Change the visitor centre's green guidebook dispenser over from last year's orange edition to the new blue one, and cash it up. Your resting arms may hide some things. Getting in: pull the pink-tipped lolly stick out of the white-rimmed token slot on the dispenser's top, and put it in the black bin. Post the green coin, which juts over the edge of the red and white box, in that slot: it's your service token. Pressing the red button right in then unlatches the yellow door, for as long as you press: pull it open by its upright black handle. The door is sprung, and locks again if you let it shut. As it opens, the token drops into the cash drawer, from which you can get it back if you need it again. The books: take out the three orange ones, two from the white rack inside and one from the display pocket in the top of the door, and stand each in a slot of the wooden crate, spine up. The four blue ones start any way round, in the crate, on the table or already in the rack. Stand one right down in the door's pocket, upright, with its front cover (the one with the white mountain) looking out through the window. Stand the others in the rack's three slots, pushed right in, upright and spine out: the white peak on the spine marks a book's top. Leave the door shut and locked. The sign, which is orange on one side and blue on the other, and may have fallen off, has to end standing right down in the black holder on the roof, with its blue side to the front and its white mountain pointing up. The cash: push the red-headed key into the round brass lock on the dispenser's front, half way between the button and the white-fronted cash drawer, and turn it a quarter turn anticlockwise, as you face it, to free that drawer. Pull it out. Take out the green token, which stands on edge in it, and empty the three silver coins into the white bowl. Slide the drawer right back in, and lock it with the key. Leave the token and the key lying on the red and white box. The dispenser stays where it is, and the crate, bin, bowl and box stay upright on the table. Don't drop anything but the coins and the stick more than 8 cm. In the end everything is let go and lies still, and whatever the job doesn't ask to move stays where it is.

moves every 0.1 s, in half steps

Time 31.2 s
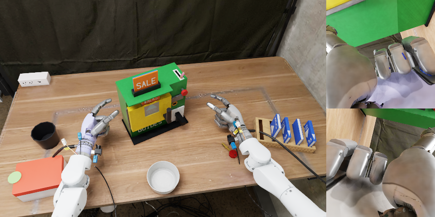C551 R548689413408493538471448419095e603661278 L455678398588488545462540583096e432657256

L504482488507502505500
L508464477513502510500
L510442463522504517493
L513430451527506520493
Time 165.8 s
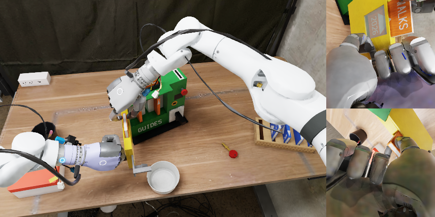C551 R468657373490597524599507514009e560590335 L460677358514548587599499484000e397581264

R499414504 L489514494
R505406505 L489514494
R513408506504498503494e509438497 L489514494
R538452514510496503494e557460511 L489514494
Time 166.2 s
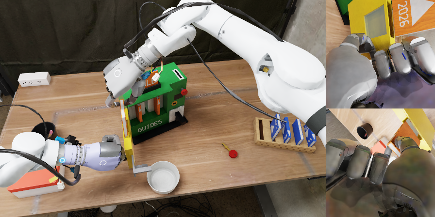C551 R469640373487596525598510516009e562581335 L460677358514548587599499484000e397581264

R567504524514496498494 L489514494
R576530517514496498494 L489514494
R538516500506496501494 L489514494
R532518503508498503494 L489514494
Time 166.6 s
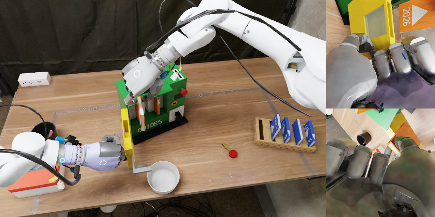C551 R481643377487594533598507518009e577581336 L460677358514548587599499484000e397581264

R540528514514500504494 L489514494
R560538521516502502494e584512494 L489514494
R533524507508500503494e552500494 L489514494
R533524509510500501494 L489514494
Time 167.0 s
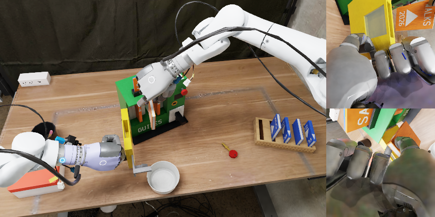C551 R490649381486590541598508517009e590584335 L460677358514548587599499484000e397581264

R543530521516502502494 L489514494
R557540525518504503494 L489514494
R533528507510502501494 L489514494
R529526506512504502494 L489514494
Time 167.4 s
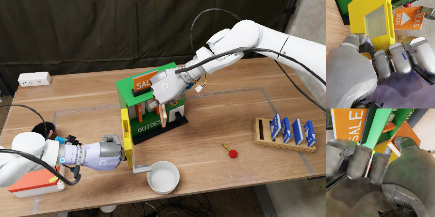C551 R499655386486585551599507515009e602588332 L460677358514548587599499484000e397581264

R540530518518506503494 L489514494
R557542525520506503494 L489514494
R533528509510502501494 L489514494
R531526507510504501494 L489514494
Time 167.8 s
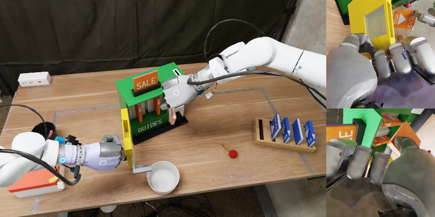C551 R508661390487578561599506512009e612592328 L460677358514548587599499484000e397581264

R542528516518506503494 L489514494
R560542521520510503494 L489514494
R536532505512506502494 L489514494
R536530503512504502494 L489514494
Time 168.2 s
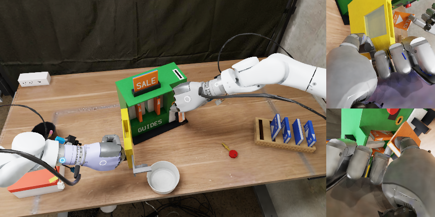C551 R517667394489569571599507508009e621596322 L460677358514548587599499484000e397581264

R547530513520506501494 L489514494
R562542515520508501494 L489514494
R536532501510504501494 L489514494
R536528501512506500494 L489514494
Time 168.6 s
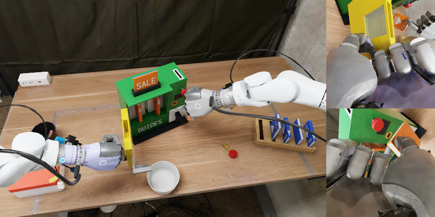C551 R527672398492559580600506505009e628600315 L460677358514548587599499484000e397581264

R549526511520506501494 L489514494
R567540510520508499494 L489514494
R543532498510506500494 L489514494
R539526496512506500494e521522465 L489514494
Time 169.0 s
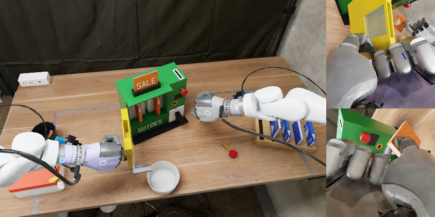C551 R537677400496548587600505501009e633603308 L460677358514548587599499484000e397581264

R552522504522506501494e527524457 L489514494
R570534504522510499494 L489514494
R543528496510506500494 L489514494
R542524492512504500494 L489514494
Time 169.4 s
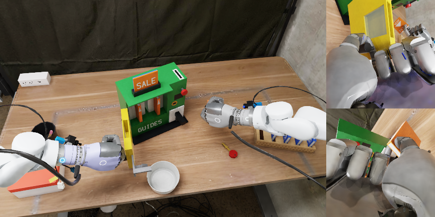C551 R547681401500536593600505498009e638606300 L460677358514548587599499484000e397581264

R555516498522506499494 L489514494
R576530493523510497494 L489514494
R575532487521508497494 L489514494
R577526485521508497494 L489514494
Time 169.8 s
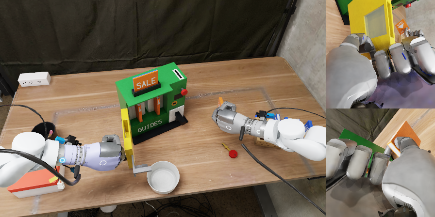C551 R560683401504518598600505495009e641608294 L460677358514548587599499484000e397581264

R579526486521508497494 L489514494
R550522489512506498494 L489514494
R551518485512506498494 L489514494
R559506483521506497494 L489514494
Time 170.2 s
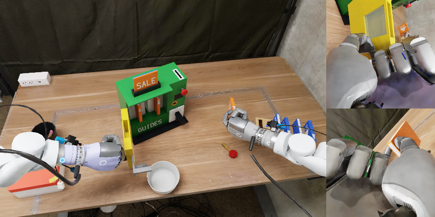C551 R571685398508505600600505492009e642609289 L460677358514548587599499484000e397581264

R580514478521508495494 L489514494
R555518484510504498494 L489514494
R551512481512504498494 L489514494
R560502477519504497494 L489514494
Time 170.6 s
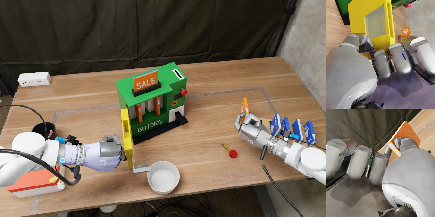C551 R582685395511492599599504490009e643611286 L460677358514548587599499484000e397581264

R573510470519506497494 L489514494
R554512480511506496494 L489514494
R545510480509504497494 L489514494
R542500478512502498494 L489514494
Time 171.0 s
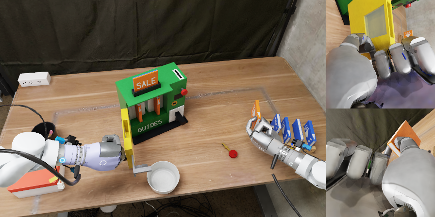C551 R592685390513481597599503488009e643613284 L460677358514548587599499484000e397581264

R548506477511504496494 L489514494
R537508479509502497494 L489514494
R528504486506502499494 L489514494
R517504492 L489514494
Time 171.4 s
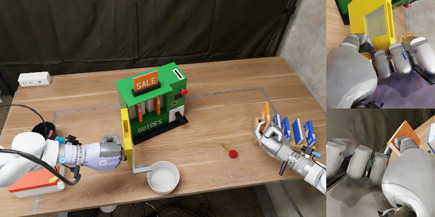C551 R599686386514476596599502487009e643614283 L460677358514548587599499484000e397581264

R507510497 L489514494
R504514499 L489514494
R504518499502500500494 L489514494
R504518499 L489514494
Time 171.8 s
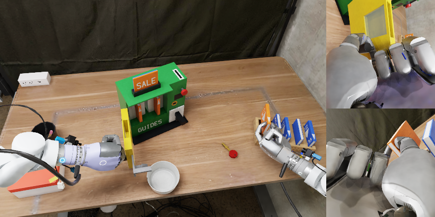C551 R600688386513475596599502487009e643616283 L460677358514548587599499484000e397581264

R506518499 L489514494
R506516499 L489514494
R504512499 L489514494
R502508500 L489514494
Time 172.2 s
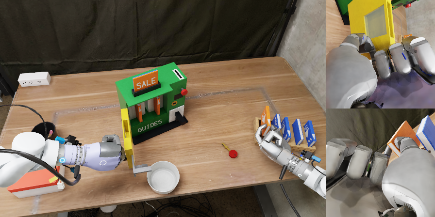C551 R601691386513475596599502487009e642618284 L460677358514548587599499484000e397581264

R500502500 L489514494
L489514494
L489514494
L489514494
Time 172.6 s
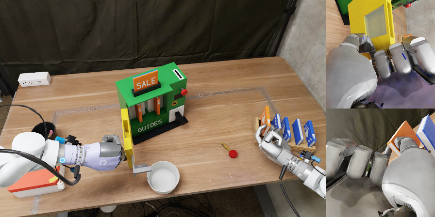C551 R601691385514475596599502487009e641619284 L460677358514548587599499484000e397581264

L489514494
L489514494
L489514494
L489514494
L489514494
L489514494
L489514494
L489514494
R498510500506500501494 L489514494
R496518497510498501494 L489514494
R499522496 L489514494
R506516499 L489514494
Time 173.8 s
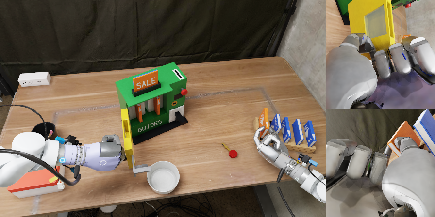C551 R600694385513471595599504487009e639624286 L460677358514548587599499484000e397581264

R506510501 L489514494
R500508502 L489514494
R500508502 L489514494
R502510502 L489514494
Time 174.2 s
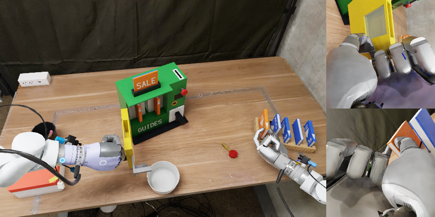C551 R600696385513471595599503487009e638626286 L460677358514548587599499484000e397581264

R502512500 L489514494
R500514500 L489514494
R500512500 L489514494
R500510498 L489514494
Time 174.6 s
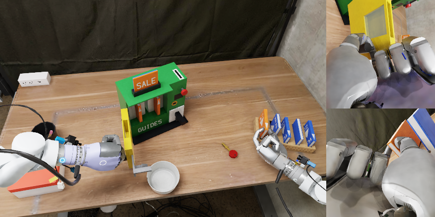C551 R600697386513470595599504487009e637628287 L460677358514548587599499484000e397581264

R500508498 L489514494
R501508496 L489514494
R501508496 L489514494
R500508498 L489514494
R500508498 L489514494
R501508496 L489514494
R501508496 L489514494
R501508496 L489514494
R501506496 L489514494
R501506496 L489514494
R500506498 L489514494
R499496494 L489514494
R499484492 L489514494
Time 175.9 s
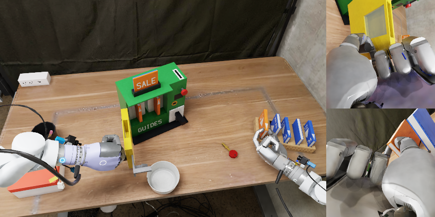C551 R600697385513471595599504487009e637627286 L460677358514548587599499484000e397581264

R499488494 L489514494
R500494502 L489514494
R501500506 L489514494
R501500508 L489514494
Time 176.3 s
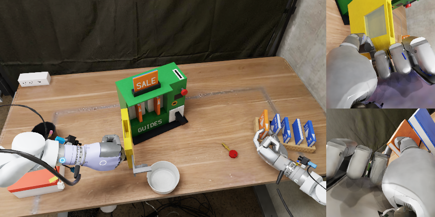C551 R600697385513471595599503487009e638626286 L460677358514548587599499484000e397581264

R499500504 L489514494
R494498499 L489514494
R497498495 L489514494
R501498494 L489514494
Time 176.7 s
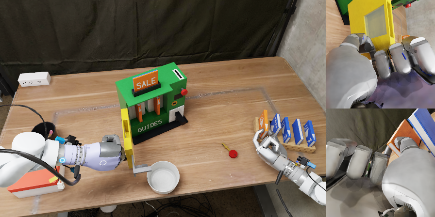C551 R600697384513471595599503487009e637627286 L460677358514548587599499484000e397581264

R505498497 L489514494
R508496503 L489514494
R505498507 L489514494
R499498508 L489514494
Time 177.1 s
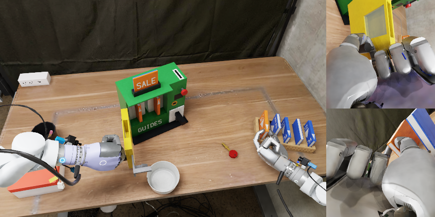C551 R601697384513471595599503487009e637627286 L460677358514548587599499484000e397581264

R497502504 L489514494
R498506502e493518495 L489514494
R498506500e495516495 L489514494
R500504500 L489514494
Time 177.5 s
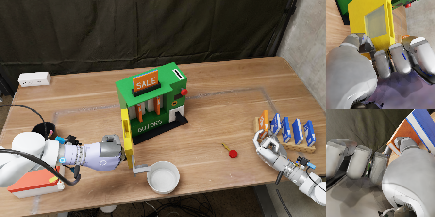C551 R600698385513471595599504487008e637629285 L460677358514548587599499484000e397581264

L489514494
L489514494
L489514494
L489514494
L489514494
L489514494
L489514494
L489514494
L489514494
L489514494
L489514494
R500520500 L489514494
R500538500 L489514494
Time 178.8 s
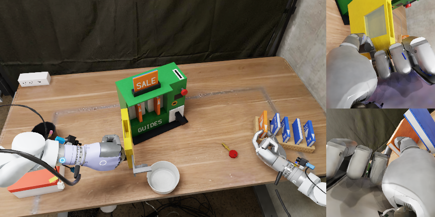C551 R600701385513471595599503487008e635630286 L460677358514548587599499484000e397581264

R502528498502500500520 L489514494
R504504499502500500520 L489514494
R503502496500500500512 L489514494
R500494500 L489514494
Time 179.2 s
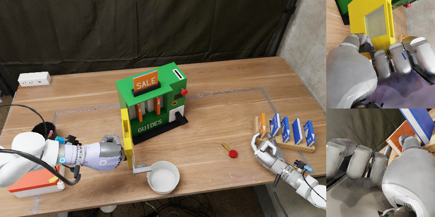C551 R600704385513471595599503487022e633634286 L460677358514548587599499484000e397581264

R500494500 L489514494
R498494500 L489514494
R498494500 L489514494
R495488477 L489514494
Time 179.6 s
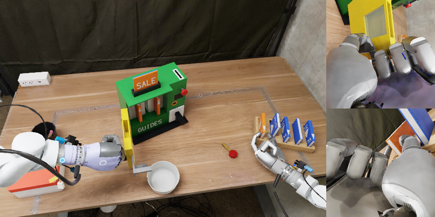C551 R600703384513470595599503487022e634633286 L460677358514548587599499484000e397581264

R493484454 L489514494
R484456461495498503500 L489514494
R474426482489494506500 L489514494
R470422522487494508500 L489514494
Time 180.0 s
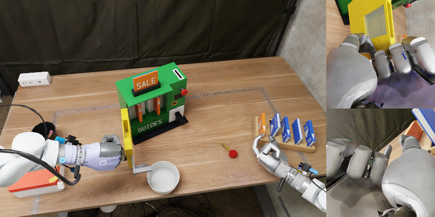C551 R598696378512477597599504489022e641622282 L460677358514548587599499484000e397581264

R468438550487496508500 L489514494
R467448560487496506500 L489514494
R476460567483496504500 L489514494
R483472572479498503500 L489514494
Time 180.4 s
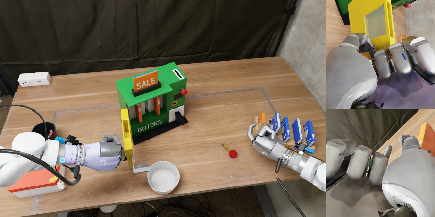C551 R593691390510492599599505490022e643613284 L460677358514548587599499484000e397581264

R487474571481498503500 L489514494
R495472572477496503500 L489514494
R505474576471498504500 L489514494
R516466567471500504500 L489514494
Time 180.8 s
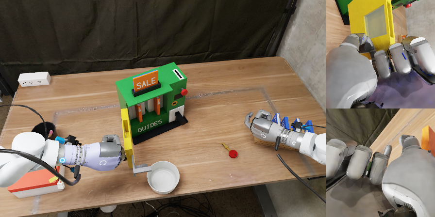C551 R593691402509515598599505490022e643609287 L460677358514548587599499484000e397581264

R520462556471498504500 L489514494
R533462539469500503500 L489514494
R538458530469502505500 L489514494
R544458515469502505500 L489514494
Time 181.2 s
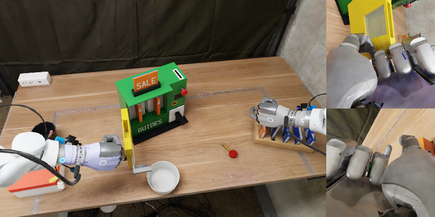C551 R598688406507541591599506489022e643603289 L460677358514548587599499484000e397581264

R550460505471504506500 L489514494
R556466492471506506500 L489514494
R557470482469508505500 L489514494
R552478475475508504500 L489514494
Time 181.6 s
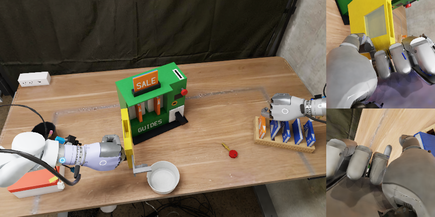C551 R608685401507562578598508485022e644599290 L460677358514548587599499484000e397581264

R543482480484506502500 L489514494
R535490481488506500500 L489514494
R529492484492506501500e503522480 L489514494
R519490493e503524478 L489514494
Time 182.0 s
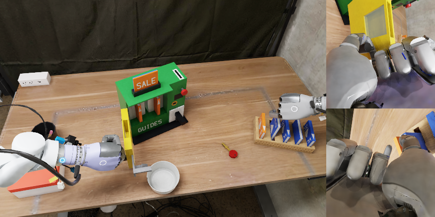C551 R613684397508570571598508481022e644599290 L460677358514548587599499484000e397581264

R515504494e502522484 L489514494
R512510500 L489514494
R507512505500502498500 L489514494
R503510507 L489514494
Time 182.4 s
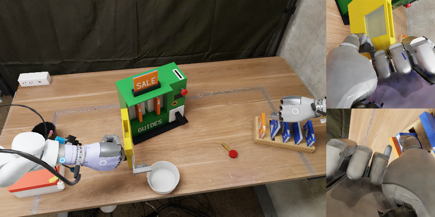C551 R614687396509571570598507480022e644602289 L460677358514548587599499484000e397581264

R505510509 L489514494
R505510509 L489514494
R503508507 L489514494
R503502505 L489514494
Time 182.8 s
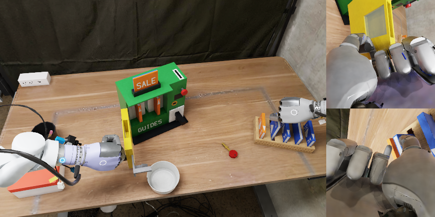C551 R615689397510571570598507479022e643604289 L460677358514548587599499484000e397581264

R503498505 L489514494
R503496505 L489514494
R503496505 L489514494
R501496504 L489514494
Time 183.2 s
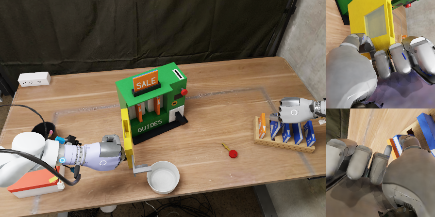C551 R615689397510570570598507480022e643604290 L460677358514548587599499484000e397581264

R502496502 L489514494
R502496502 L489514494
R502496502 L489514494
R501496504 L489514494
R501496504 L489514494
R502498502 L489514494
R502498502 L489514494
R502498502 L489514494
R504498503 L489514494
R503508507 L489514494
R504520511 L489514494
R502528512 L489514494
R502528512 L489514494
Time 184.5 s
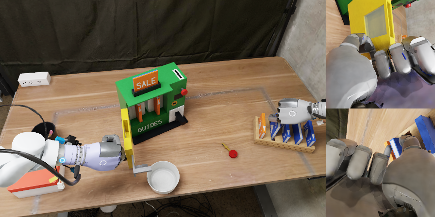C551 R615693399510570571598507480022e642606291 L460677358514548587599499484000e397581264

R501516508500502500476 L489514494
R499504504500502500476 L489514494
R502498502500500500495 L489514494
R502498502500500500495 L489514494
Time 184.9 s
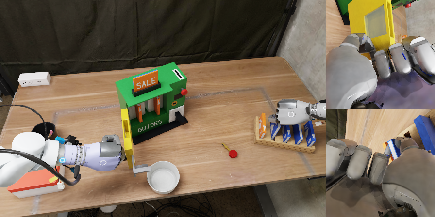C551 R615694399510570570598507479008e641607292 L460677358514548587599499484000e397581264

R502498502500500500495 L489514494
R502476502 L489514494
R502456502 L489514494
R497426508 L489514494
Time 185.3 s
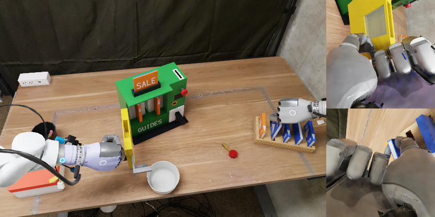C551 R615690399510571569598507479009e642605292 L460677358514548587599499484000e397581264

R492410513 L489514494
R462406523502498500495 L489514494
R435408529500496502495 L489514494
R420424524501494504495 L489514494
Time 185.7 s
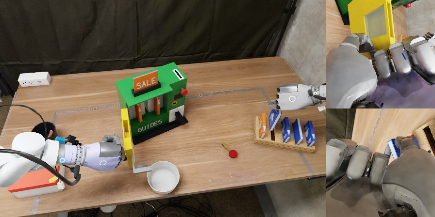C551 R607675401509572569598507480009e642601292 L460677358514548587599499484000e397581264

R424440521504494503495 L489514494
R431454512502494502495e492512515 L489514494
R454468507e492514511 L489514494
R454472507502496502495 L489514494
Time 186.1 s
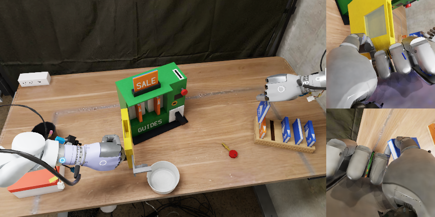C551 R596667403506572569598508483009e641602295 L460677358514548587599499484000e397581264

R445476504500496500495 L489514494
R422468505502494502495 L489514494
R453474505 L489514494
R453476503502496502495 L489514494
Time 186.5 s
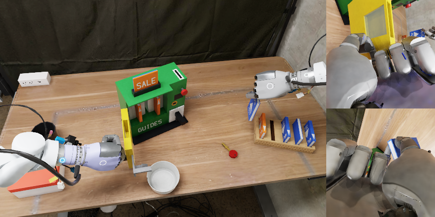C551 R585664403504572569599509486009e639603298 L460677358514548587599499484000e397581264

R443476502500494502495 L489514494
R421470500501492504495e482522526 L489514494
R451476503e488520514 L489514494
R452478499502496502495 L489514494
